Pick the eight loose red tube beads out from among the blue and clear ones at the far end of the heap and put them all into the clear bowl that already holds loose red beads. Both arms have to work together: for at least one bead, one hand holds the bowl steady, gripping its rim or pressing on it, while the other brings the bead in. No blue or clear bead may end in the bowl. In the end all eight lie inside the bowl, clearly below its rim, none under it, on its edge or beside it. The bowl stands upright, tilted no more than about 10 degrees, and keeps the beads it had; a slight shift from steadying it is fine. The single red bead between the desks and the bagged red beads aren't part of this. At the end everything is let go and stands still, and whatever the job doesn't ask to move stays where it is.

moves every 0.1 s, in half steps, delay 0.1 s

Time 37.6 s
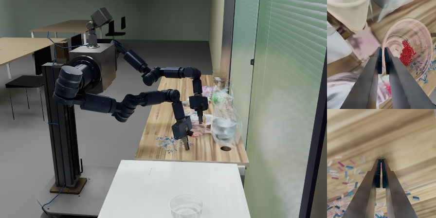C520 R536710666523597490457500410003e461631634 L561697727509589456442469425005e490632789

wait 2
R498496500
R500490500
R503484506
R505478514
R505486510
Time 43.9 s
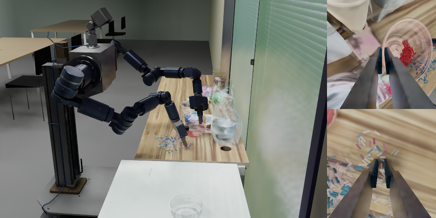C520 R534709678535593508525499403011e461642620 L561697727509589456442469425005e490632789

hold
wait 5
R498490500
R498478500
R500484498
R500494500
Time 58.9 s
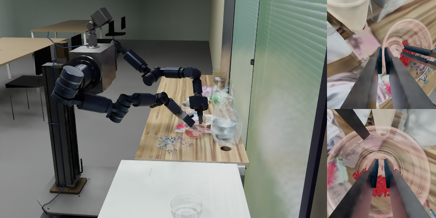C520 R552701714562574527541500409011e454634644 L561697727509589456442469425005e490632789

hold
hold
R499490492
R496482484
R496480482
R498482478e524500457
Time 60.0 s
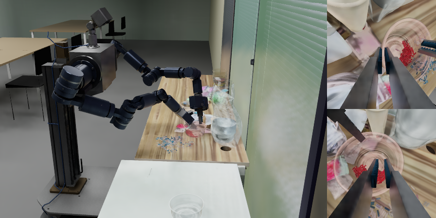C520 R549693707561574528541500409011e461636629 L561697727509589456442469425005e490632789

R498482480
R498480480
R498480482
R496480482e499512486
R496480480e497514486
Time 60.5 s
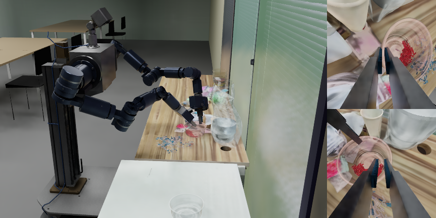C520 R549687702562573528541499409011e462637623 L561697727509589456442469425005e490632789

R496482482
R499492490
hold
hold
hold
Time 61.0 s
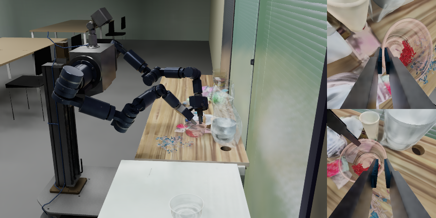C520 R548685700562574528541500409011e462638622 L561697727509589456442469425005e490632789

R501514488494502505500e500498504
R498552458481502514500e501490514
R490584427470504525500e502484522
R481590413467504532500e501480530
R476572422473504529500e501482528
R481542450484504518500e500488518
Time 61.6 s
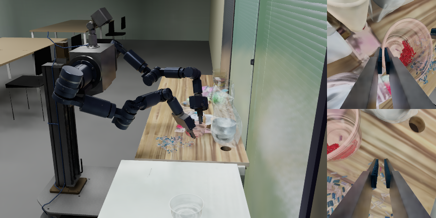C520 R545704682544590506540487409011e463635626 L561697727509589456442469425005e490632789

R492516483495500507500e501494508
hold
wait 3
R502500498
R502500496
R502500496
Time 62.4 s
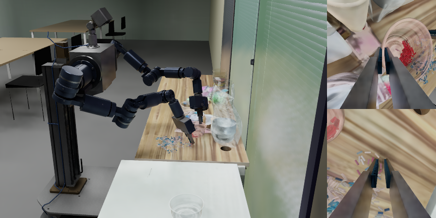C520 R544706679541591503540485410011e463634627 L561697727509589456442469425005e490632789

R504502496
R504502496
R504500498
R502500498
R502502498
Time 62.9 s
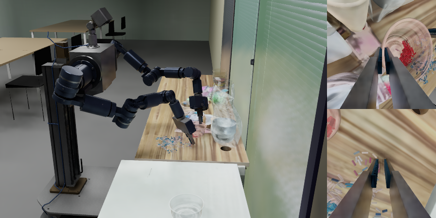C520 R544707678541591503540485410011e463634627 L561697727509589456442469425005e490632789

R502502496
R502502498
R504504498
R504502498
R502502496
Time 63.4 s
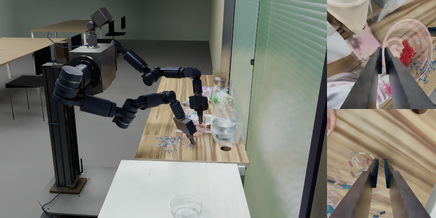C520 R545707677541591503540485410011e463634627 L561697727509589456442469425005e490632789

R502502496
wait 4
R500502500
R500506502
R500508502
R500510498
R504506498
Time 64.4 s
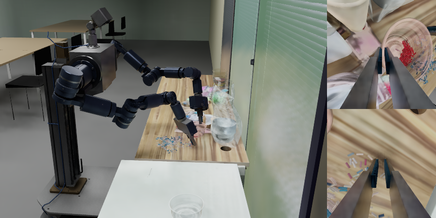C520 R546708677541591504540485410011e463634627 L561697727509589456442469425005e490632789

R508502497
R508500495
R508500495
R508500495
R508500495
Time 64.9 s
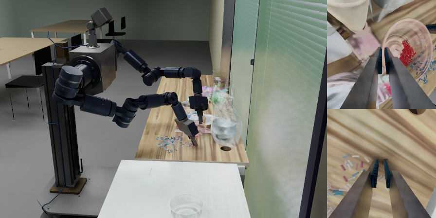C520 R548708676542591503540485410011e463633628 L561697727509589456442469425005e490632789

R506490497
R502480500
R498488502502502504500
R494498505505502508500
R494502503507500507500
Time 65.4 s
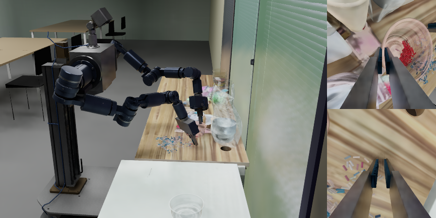C520 R548707676539592505540488409011e464631628 L561697727509589456442469425005e490632789

R496502504507500507500
R496500504505500506500e505482506
R496500502503500506500
R496502504505500506500
R498502502505502506500
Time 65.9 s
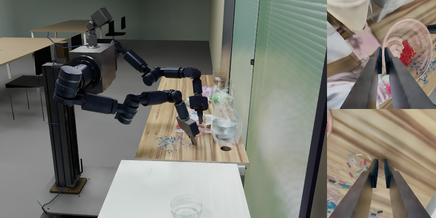C520 R547707676533594508541494409011e464629630 L561697727509589456442469425005e490632789

R496500502505500506500
R496500504505500506500
R496502504505500506500
R498496504
R500492502
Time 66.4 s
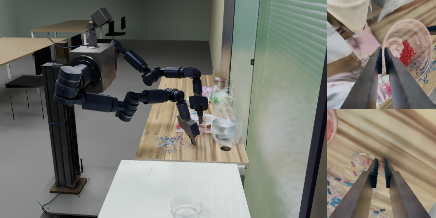C520 R546707678529595513541500409011e464627632 L561697727509589456442469425005e490632789

R500494500
hold
hold
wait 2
R500502498
R500504498
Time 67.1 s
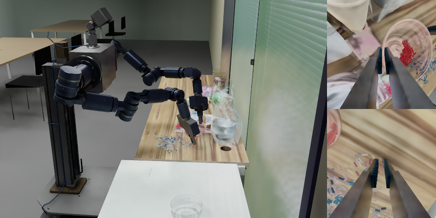C520 R546706678529595513541500409011e465626631 L561697727509589456442469425005e490632789

R498504498
R498504498
R498504496
hold
R500504498
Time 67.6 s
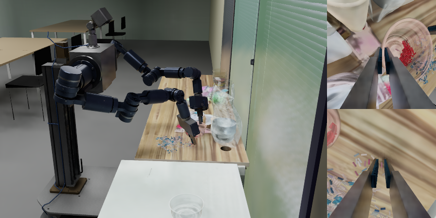C520 R546707677529595513541500409011e465627630 L561697727509589456442469425005e490632789

R500506500
R500506500
R500504500
R500504500
Re502492504
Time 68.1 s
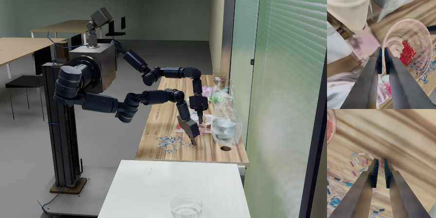C520 R546708677529595513541500409011e465627630 L561697727509589456442469425005e490632789

Re502490502
hold
hold
hold
hold
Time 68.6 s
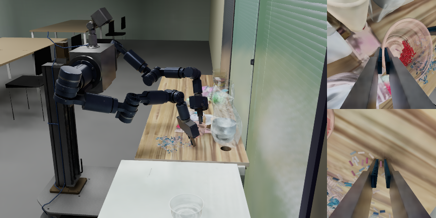C520 R545709677529595513541500409011e465627630 L561697727509589456442469425005e490632789

hold
hold
hold
R500502502
R502504502
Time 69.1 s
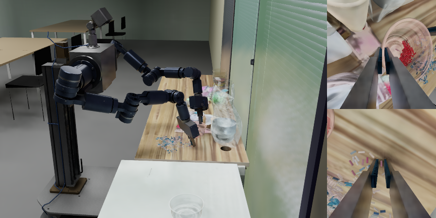C520 R545709677528595513541500409011e465627630 L561697727509589456442469425005e490632789

R502504500
R500504502
R500504502
R500504502
R500504502
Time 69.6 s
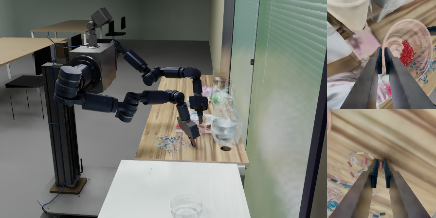C520 R546710677529595513541500409011e464627632 L561697727509589456442469425005e490632789

hold
hold
hold
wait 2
R500502500
R500502500500500500494
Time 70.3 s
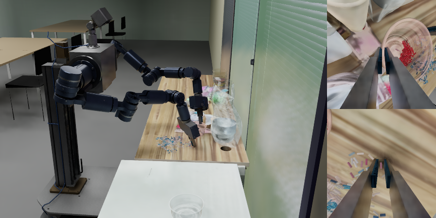C520 R546710677529595513541500409011e464627633 L561697727509589456442469425005e490632789

R500500500500502500494
hold
hold
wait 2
R500494500
R500488500
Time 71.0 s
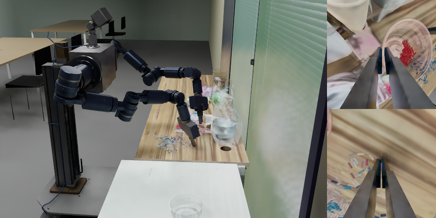C520 R546710678529595513540500409003e464626633 L561697727509589456442469425005e490632789

R497484506
R495480511
R497486508
R500496502
hold
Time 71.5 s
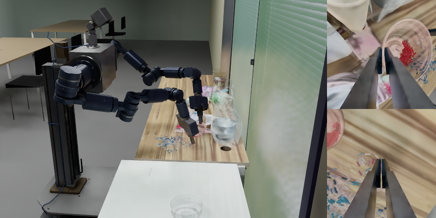C520 R545707679529595513541500409003e465626631 L561697727509589456442469425005e490632789

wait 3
R502498504500500498500e500500500
R509488513499500492500e501506494
R517474524500500484500e502512482
R520462536504500476500e503518472
R517452549507500471500e503520468
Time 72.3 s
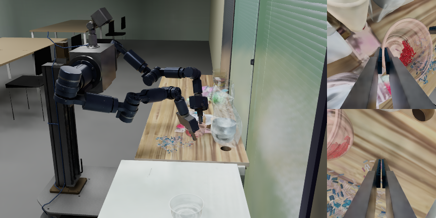C520 R548700685540591514539496408003e465628628 L561697727509589456442469425005e490632789

R508444557511498471500e501520468
R498438561515496470500e501520468
R490438557515498474500e499518470
R487448546514498480500e500512480
R489468527511498489500e500508484
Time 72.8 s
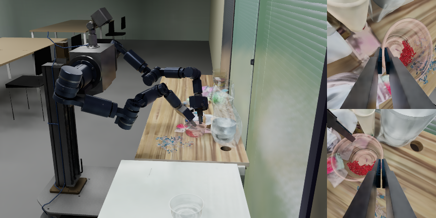C520 R548686699559577524540498408003e465632621 L561697727509589456442469425005e490632789

R497490508e499504492
hold
hold
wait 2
R503510508
R505518514
